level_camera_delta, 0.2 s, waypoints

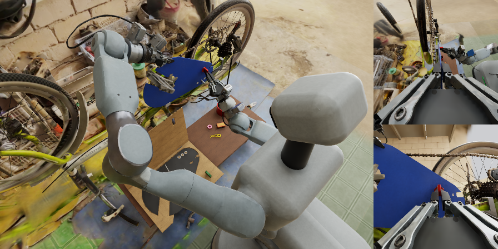R 91 824 833, -55 -51 66, 76 1 64, 7. L -59 661 731, 57 64 51, 65 2 -76, 3. Camera 1436, 0 84 55, 100 0 0

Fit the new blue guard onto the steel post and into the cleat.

R500500500500500500493 L500500500500500500497
